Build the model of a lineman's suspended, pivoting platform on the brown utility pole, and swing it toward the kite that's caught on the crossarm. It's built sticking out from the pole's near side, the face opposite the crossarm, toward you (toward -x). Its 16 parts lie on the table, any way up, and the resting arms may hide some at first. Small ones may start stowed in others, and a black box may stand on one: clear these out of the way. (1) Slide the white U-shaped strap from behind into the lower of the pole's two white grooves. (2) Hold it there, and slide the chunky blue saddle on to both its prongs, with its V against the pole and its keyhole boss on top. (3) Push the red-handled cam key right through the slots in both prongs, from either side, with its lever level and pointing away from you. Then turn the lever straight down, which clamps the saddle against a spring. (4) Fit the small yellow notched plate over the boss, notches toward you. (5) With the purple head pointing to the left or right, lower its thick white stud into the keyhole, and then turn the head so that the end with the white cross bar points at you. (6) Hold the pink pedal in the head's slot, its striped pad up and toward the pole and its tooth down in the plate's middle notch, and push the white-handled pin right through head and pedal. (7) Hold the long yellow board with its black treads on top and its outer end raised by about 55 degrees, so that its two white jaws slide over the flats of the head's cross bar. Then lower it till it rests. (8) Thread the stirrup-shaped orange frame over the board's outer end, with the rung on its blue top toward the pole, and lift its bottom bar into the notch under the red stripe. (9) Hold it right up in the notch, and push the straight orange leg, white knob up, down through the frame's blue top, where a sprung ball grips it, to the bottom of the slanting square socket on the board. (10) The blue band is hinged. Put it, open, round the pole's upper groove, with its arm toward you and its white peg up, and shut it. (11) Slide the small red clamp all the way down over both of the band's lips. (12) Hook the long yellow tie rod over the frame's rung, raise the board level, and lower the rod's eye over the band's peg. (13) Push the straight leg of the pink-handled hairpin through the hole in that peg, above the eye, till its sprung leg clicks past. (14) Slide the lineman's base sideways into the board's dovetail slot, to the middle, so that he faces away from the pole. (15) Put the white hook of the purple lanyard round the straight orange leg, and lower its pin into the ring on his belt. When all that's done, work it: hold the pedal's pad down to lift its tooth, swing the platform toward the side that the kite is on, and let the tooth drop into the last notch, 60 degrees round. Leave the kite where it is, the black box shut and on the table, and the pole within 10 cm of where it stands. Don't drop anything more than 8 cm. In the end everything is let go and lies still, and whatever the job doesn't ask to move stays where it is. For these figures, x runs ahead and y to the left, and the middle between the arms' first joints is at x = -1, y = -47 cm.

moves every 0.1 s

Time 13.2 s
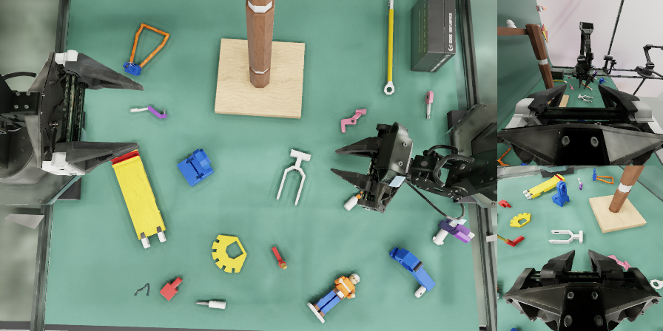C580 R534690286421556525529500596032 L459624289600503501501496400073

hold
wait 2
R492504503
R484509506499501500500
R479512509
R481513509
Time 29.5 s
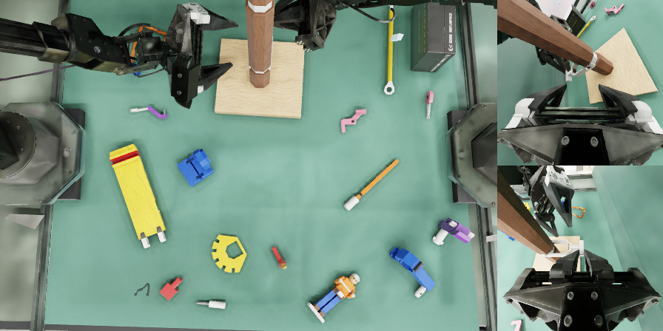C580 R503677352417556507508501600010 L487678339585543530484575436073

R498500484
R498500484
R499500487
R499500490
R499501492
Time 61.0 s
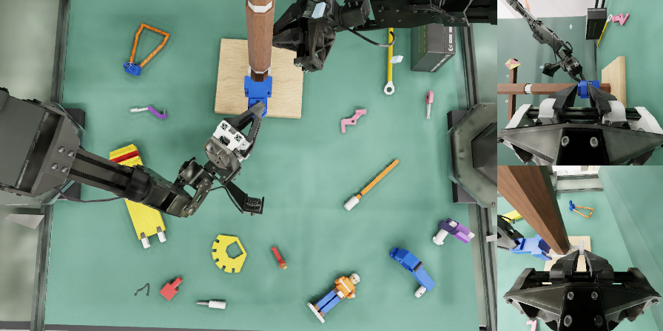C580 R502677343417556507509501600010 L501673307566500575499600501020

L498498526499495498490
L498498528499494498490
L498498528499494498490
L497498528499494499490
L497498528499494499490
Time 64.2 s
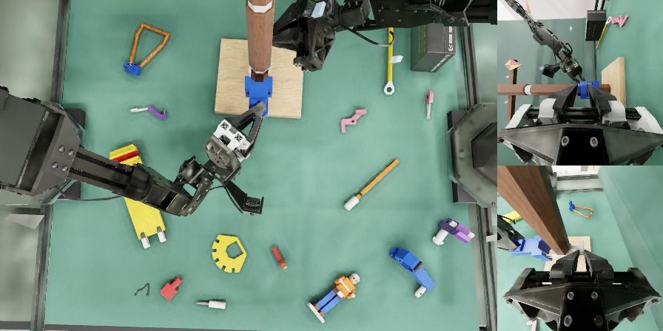C580 R502677343417555507509501600010 L501673307567500574499600501020

L499500495
L499500494
L499499495
L499499500
L499499502
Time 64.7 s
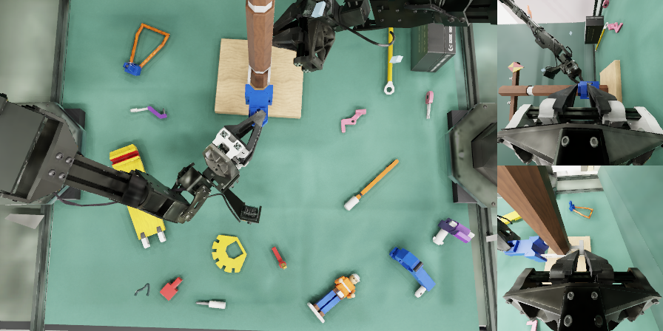C580 R502677343417555507509501600010 L501674303569501573499600500020

L498498504
L498498506
L498498505
L498498505
L498497505501497499490
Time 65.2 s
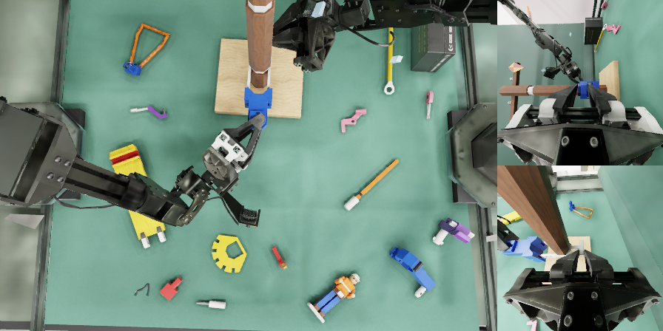C580 R502677343417555507509501600010 L501674301569501573498600500020

L499497506501497499490
L499497507501497499490
L499497508501497499490
L500497508501497499490
L501497507501497499490
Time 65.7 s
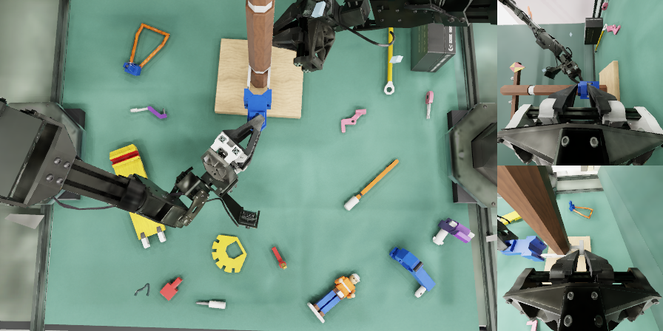C580 R502677343417555507509501600010 L500674301569501573499600500020

L502498507
L504499505
L504499505
L504499505
L503498507
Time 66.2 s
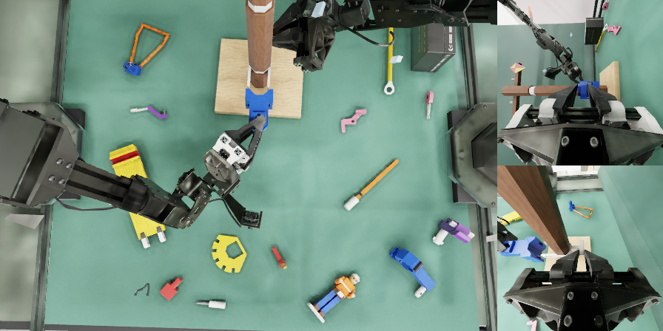C580 R502677343417555507509501600010 L501674301568501573499600501020

L502498506
L502499507
L501499508
L500499509
L500499508
L500500506
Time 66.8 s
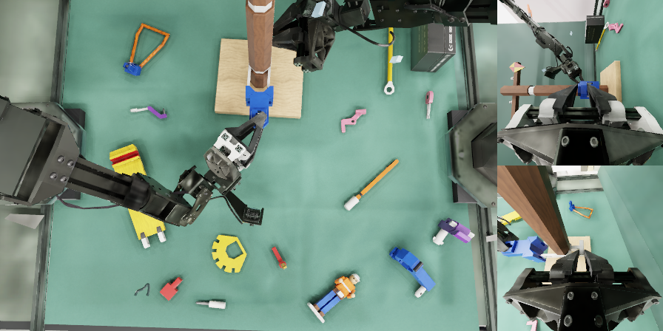C580 R502677343417555507509501600010 L501674302567500574499600501020

L499500506
L499500507
L498500507
L497500508
L497500507
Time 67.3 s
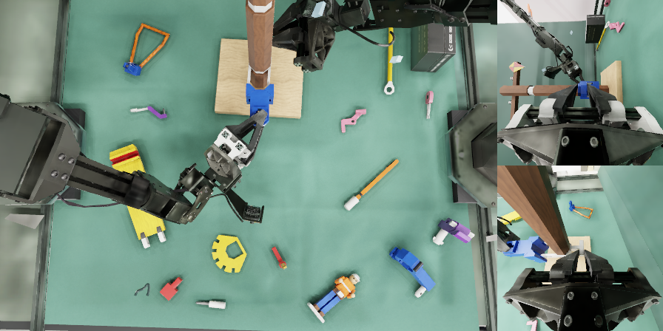C580 R502677343417555507509501600010 L501673303568500574499600501020

L498500505
L498499504
L498499503
L498498502
L498498502
L498497500
L498497500
L499497499
L499496498
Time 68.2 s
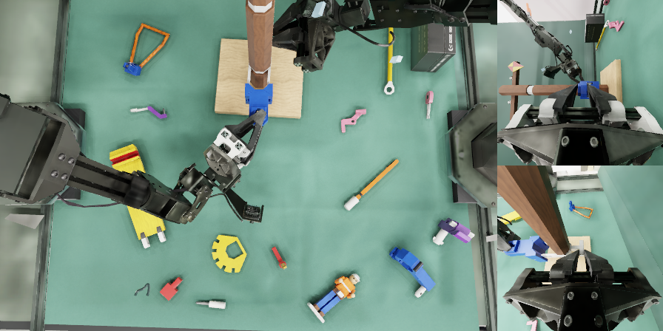C580 R502677343417556507509501600010 L501674303567500574499600501020

L500495497
L500495498
L500495499
L500497499
L501497499
L500498499
L500499499
L501499499
L501501499
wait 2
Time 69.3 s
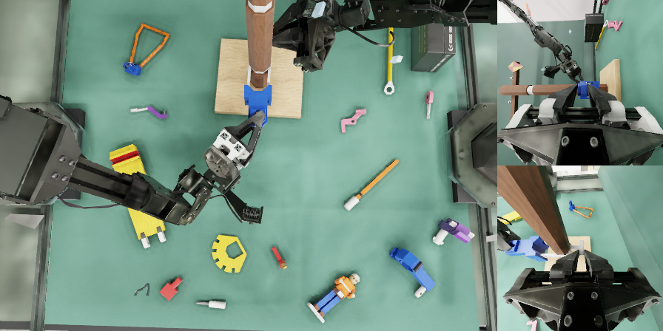C580 R502677343417556507509501600010 L501674303567501574498600501020

L501499500
L501498501
L501498502
L501498503
L501498504
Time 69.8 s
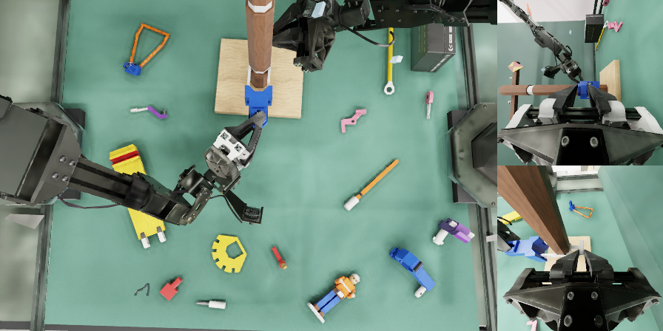C580 R502677343417556507509501600010 L501674302567500574499600501020

L500498505
L500497506
L500497507
L499497507
L499496507
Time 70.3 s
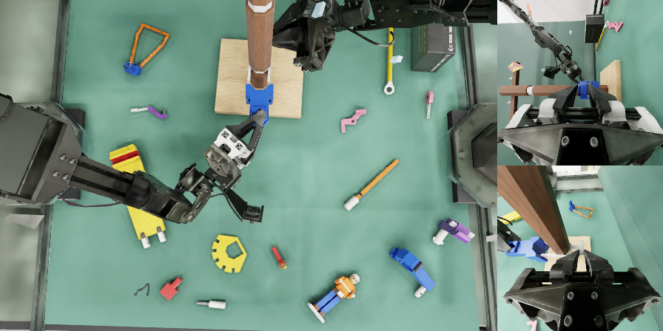C580 R502677343417556507509501600010 L501674303568500574499600501020

L499496506
L499496508
L499497509
L499497509
L498497510
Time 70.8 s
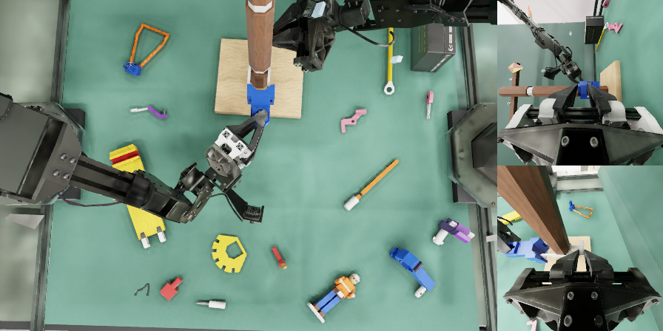C580 R502677343417556507509501600010 L502674303568500573499600501020

L498497512
L497498512
L497498513
L497498513
L496497514
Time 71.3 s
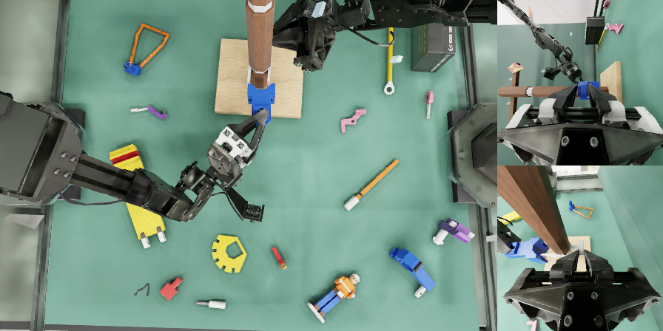C580 R502677343417556507509501600010 L502674303569500573499600501020

L496498513
L496498513
L495498513
L495498513
L496498511
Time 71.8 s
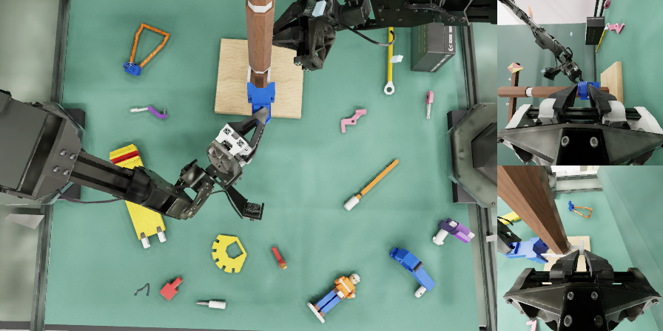C580 R502677343417555507509501600010 L502674304569500572499600501020

L497499510
R499500497 L497499508
R499500497 L498499507
R499500497 L498499507
R499499498 L498500506
R499500497 L498500505
R499500498 L498500506
R499500497 L497500506
R499499498 L498500505
L498500506
R499500497 L498500506
L498500506
L498500505
L498500505
R499500498 L498501506
L499500503
L499500500
L500499497500499500490
L500500494
L500500491500500500490
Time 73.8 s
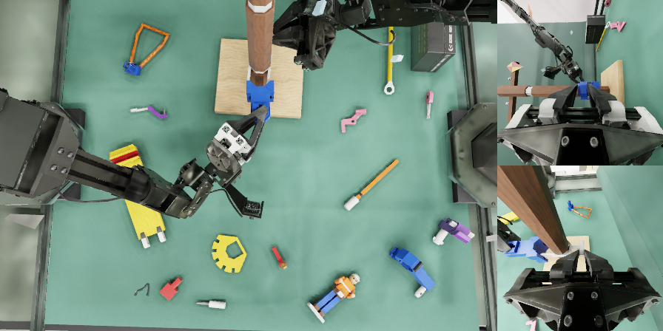C580 R502677344417556508510501600010 L502673305568500573499600500020

L501500490
L501499490
L502499490
L502499491
L502500491
R499499499 L503499491
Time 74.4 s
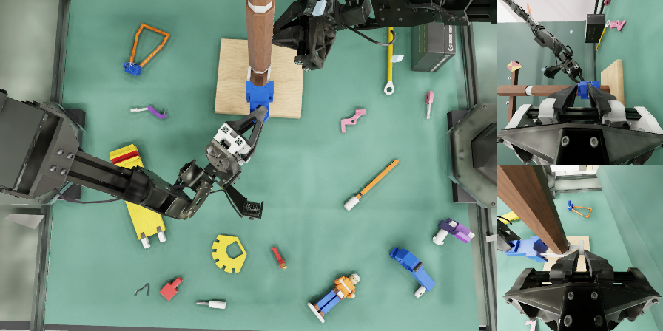C580 R502677344417556507510501600010 L502673305568501573499600500020

L503500491
L503499491
L502500493
L502500494
L502500495
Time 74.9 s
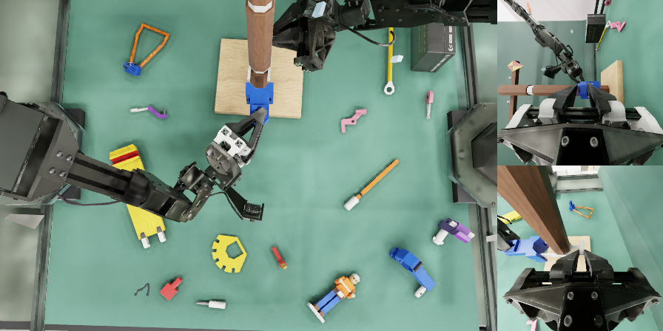C580 R502677343417556507508501600010 L502673304567500574500600500020

L502501496
L502501497
R501500502 L502501497
L502501497
L501501497
L501501497
L501501498
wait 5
L499500500499501500490
L498500500
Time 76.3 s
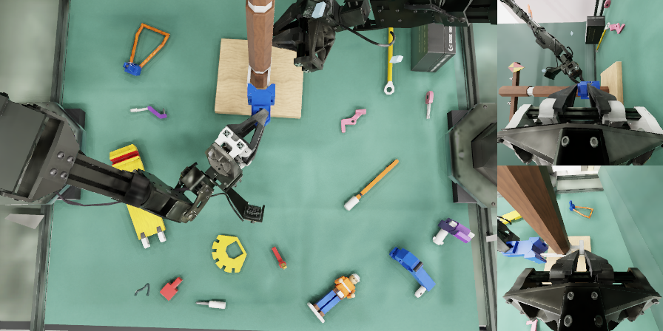C580 R502677343417556507509501600010 L502673303568500573499600500020

L497499501499502500490
L495499501
L494498501500502500490
L494496501499502500490
L494495502
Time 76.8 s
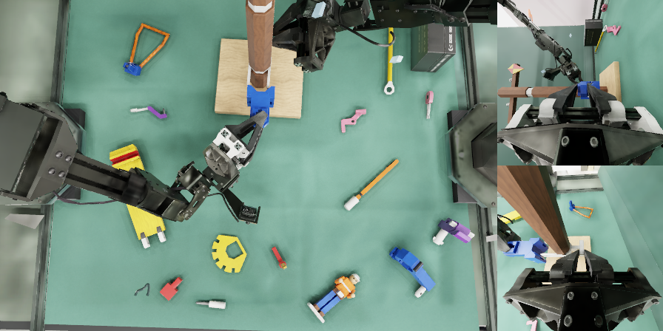C580 R502677343417556507509501600010 L501674302571501571498600500020

L495495501499502500490
L494495502499502499490
L494495502
L494496501500502500490
L494495501499502500490
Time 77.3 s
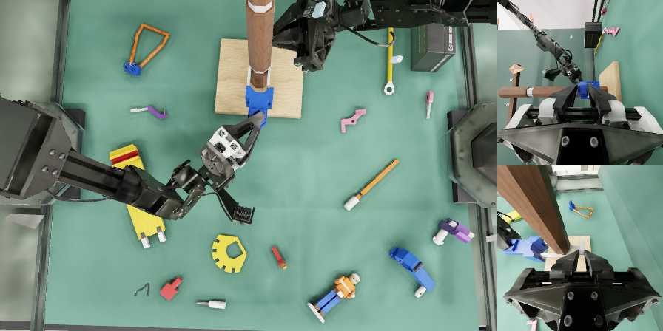C580 R502677343417556507509501600010 L500674302573502568498600499020

L495495502
L496496502
L496497503
L496497504
L497497503
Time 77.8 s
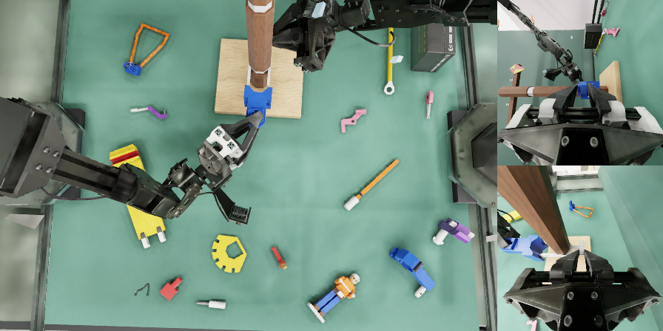C580 R502677343417556507509501600010 L500673302574502568498600499020

L498499503
L499499502
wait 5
L500500502
L500500502
L500500505
L500500504
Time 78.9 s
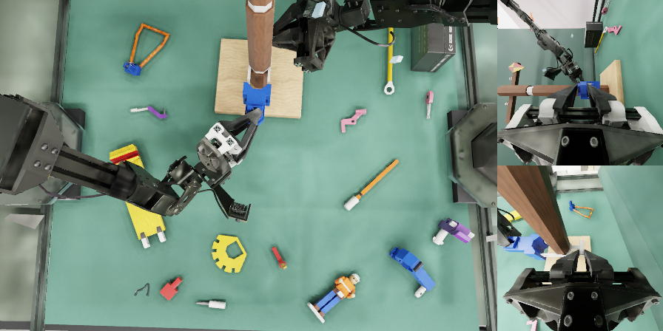C580 R502677343417556507509501600010 L499672303573502568499600498020

L501500504
L501500503
L501500503
L500501503
L500501504
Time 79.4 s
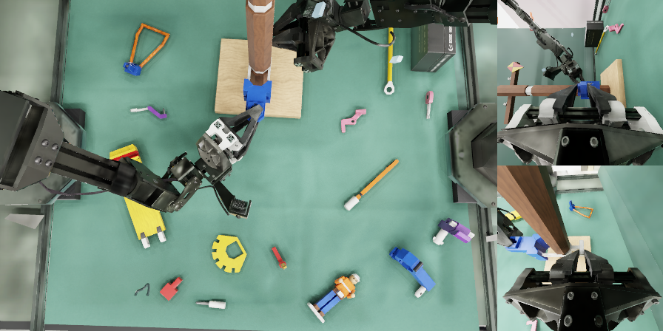C580 R502677343417556507509501600010 L500672305573502568499600498020

L500501504
L500500505
L500501504
L500500502
hold
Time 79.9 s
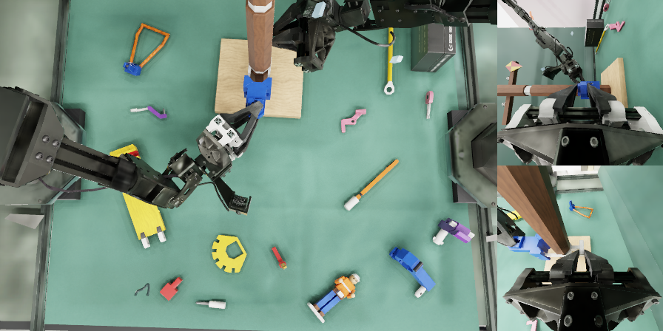C580 R502677343417556507509501600010 L500672306573502568499600498020

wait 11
L500501505
L500501508
L500501512
L501500511
L501500511
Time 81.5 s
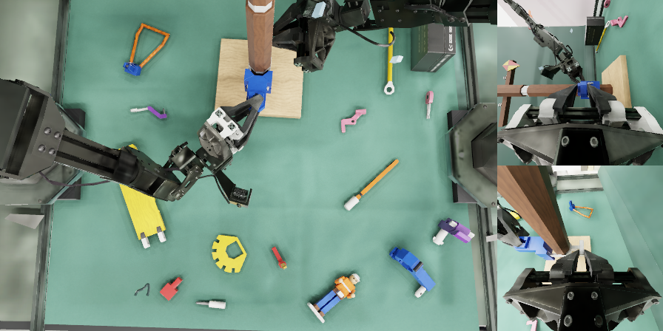C580 R502677343417556507509501600010 L500672310573502568498600499020

L501500510
L501500506
L500500505
L500500505
L500500506
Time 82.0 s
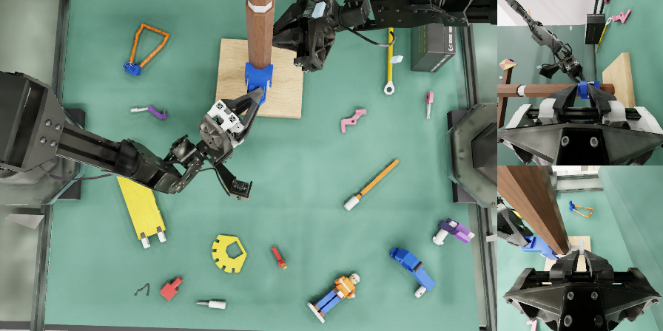C580 R502677343417556507509501600010 L500672313574502568498600499020

L500500507
L500500506
L500500505
L500501505
L500500505
L500500505
L500500505
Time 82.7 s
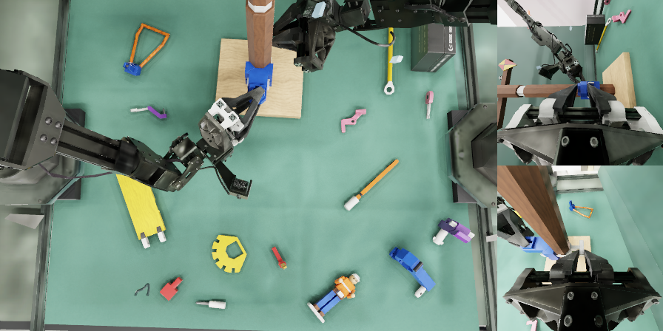C580 R502677343417556507509501600010 L500672313574502567498600499020

L499500504
L499500504
L499500504
L499500504
L499500504
L499500504
L499500504
L500500503
L500500503
L499500503
L500500503
L500500503
L499500503
L499500503
L500500503
L499500503
L500500503
R500500500500499500516 L500500503
R500501500500499500516 L500500503
R500501500500500500512 L499500503
R500500502 L499500503
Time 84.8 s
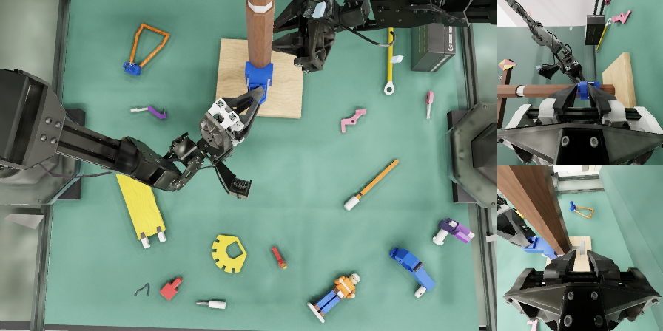C580 R502677342417555506508501600024 L500672313574502567498600499020

R501501502 L500500502
R501502501 L499500503
L499500503
L500500503
L500500503
L500500503
L499500502
L499500503
L499500503
L499500503
L500500503
L500500503
L499500503
L500499503
L500500502
L500500503
L499500503
L500500502
L500500502500499499516
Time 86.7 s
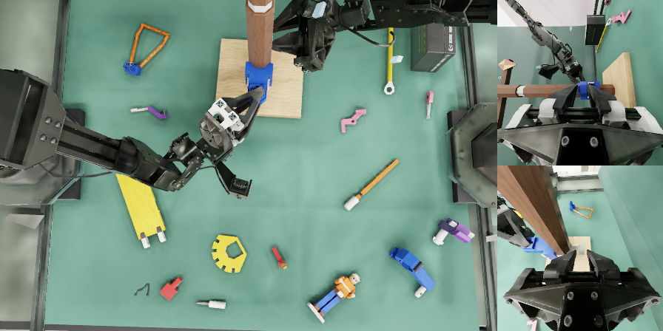C580 R502677343417555506508501600025 L500672313574502567499600499021

L499500502500499500516
L501499500500500500512
L505501484501504500500
L507500480501505500500
L505501484500504500500
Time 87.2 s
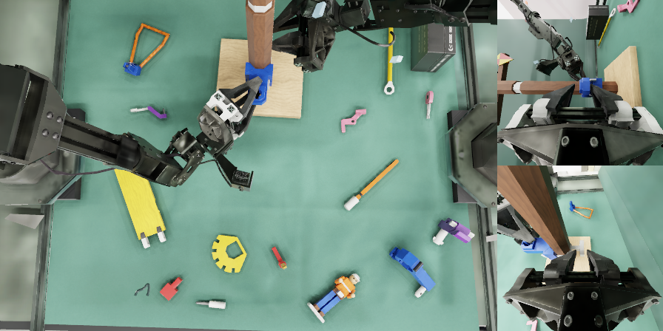C580 R502677343417555506508501600025 L499672316572501570500600499034

L503502492
L501502497
hold
hold
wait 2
R507496500 L493500492
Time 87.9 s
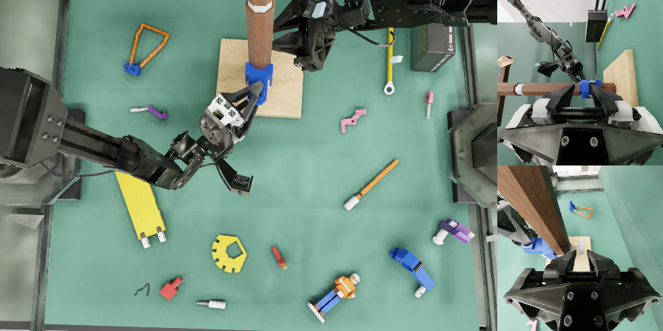C580 R502677342417556506508501600025 L500672314573502569499600498034

R514491500 L486500485
R517486499 L481501483499502502500
R518483498500500500500 L479502486498503502500
R514486488498499498500 L478504492496504504500
R512490481497498497500 L478507493493506506500
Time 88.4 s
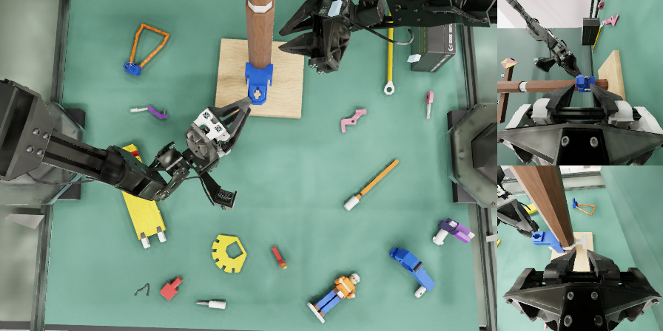C580 R509675340419558504507504600025 L494675308576507565495600496034

R509495470496496495500 L477511494491507509500
R507499462496495493500 L477513495489508510500
R504499469497495494500 L482510497492506508500
R505501470499496493500 L484508498493504506500
R508504467499496492500 L485507499492504506500
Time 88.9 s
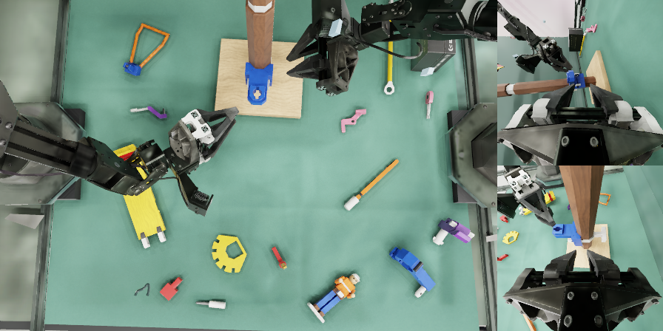C580 R512676326425566495503510599025 L488679304581523554482597485034

R508505464500496491500 L485507499491504506500
R508508461502495491500 L486507499490503506500
R508511462505496490500 L487505500489502505500
R508512464506496491500 L487505499488502505500
R505511463508494494500 L488503499488501505500
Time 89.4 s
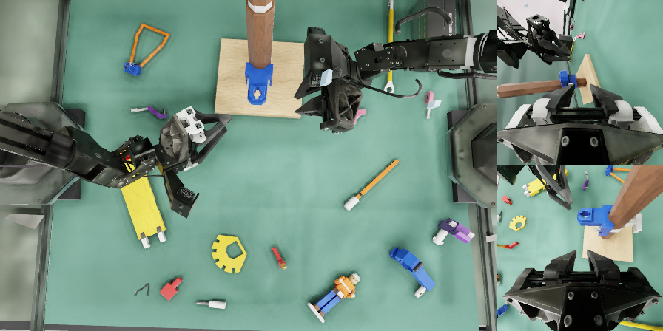C580 R516681309436577493499508600025 L484681301582537544474592471034

R503509463510494496500 L490502497487501504500
R502508462510494497500 L491501497487501504500
R500504461510492501500 L491499497487501503500
R498501460510491504500 L492497497487501503500
R497500460509491506500 L492497496487501503500
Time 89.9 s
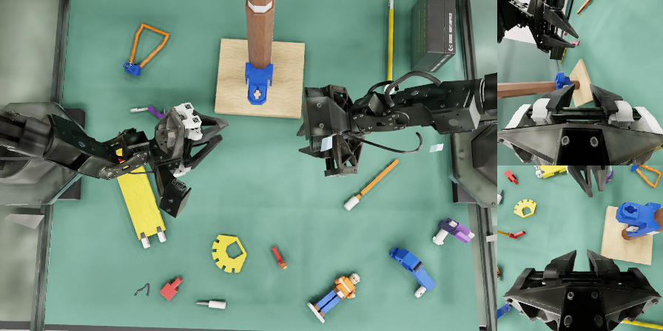C580 R517685292439579496490497599025 L482680297582548532469584455034

R497498473507493505500 L493500499491500503500
R497496472505492506500 L493498499491500503500
R497495469503492508500 L493495497489501503500
R495494461502491509500 L494493496487500503500
R496494458500490509500 L494491494487501503500
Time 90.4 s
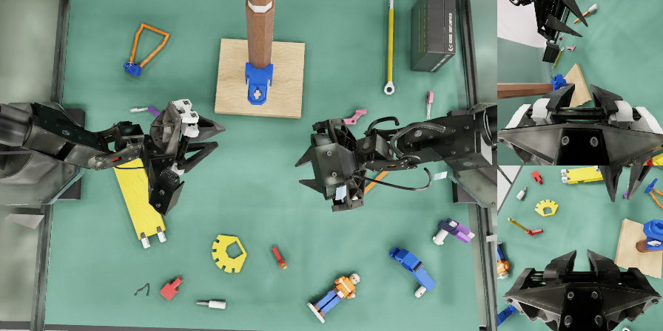C580 R516684278433574493478490597025 L481677294581555521464575444034

R497493458499490509500 L494488492486501502500
R499495462498490509500 L496486494486501502500
R501496461498489508500 L496482492487502502500
R503497459498487508500 L495478492487502502500
R504497459497488507500 L496476490487502501500
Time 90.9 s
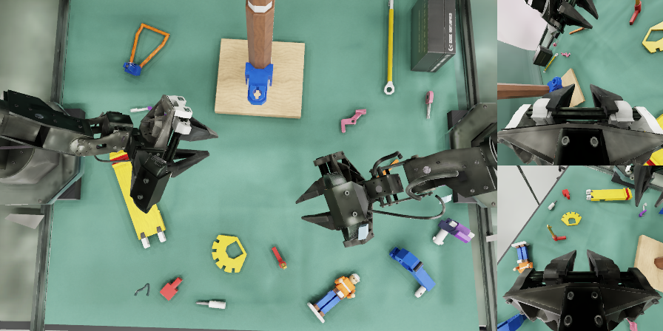C580 R516682261427566480466491594025 L478669288579560506458561433034

R506499458495488506500 L493474489485502502500
R506499457493489506500 L490472488483502503500
R505499467495491505500 L491478491487501503500
R502502472494494504500 L486477490490502505500
R499505476492496504500 L482475487490505506500
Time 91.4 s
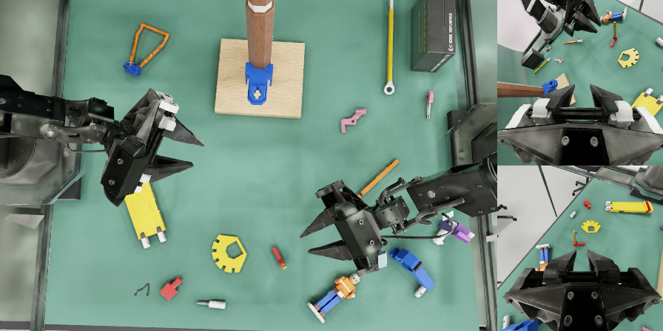C580 R518682246426558466456497590025 L472659282576564488452543423034

R499505481493497503500 L485479490491504505500
R500502488496498502500 L482481488490502506500
R500500494 L477481485488501508500
R500500496 L480483487490501507500
R499499496 L479490486491499510500
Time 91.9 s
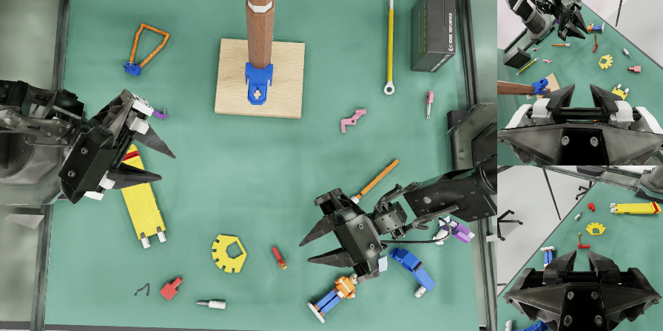C580 R518683243426556463454499589025 L462651276569569476447526420034

R499498496 L478495483491496514500
R500499497 L480503480492493515500
R500499497 L485508479494492515500
L493507486497495509500
L498508488498496507500
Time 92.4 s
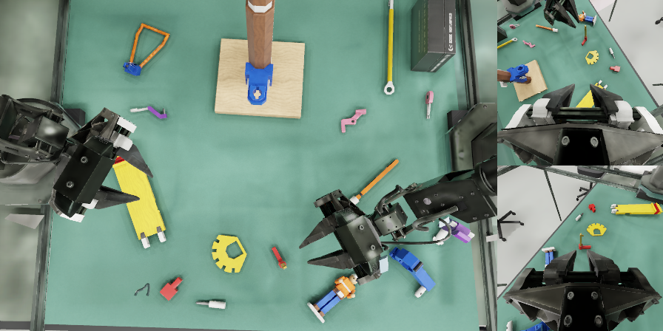C580 R518683243426555462454500589025 L455653269558578475453507412034

L501509489498494506500
L501509487498494506500
L502507489499496504500
L502506491500497503500
L503505492499497502500
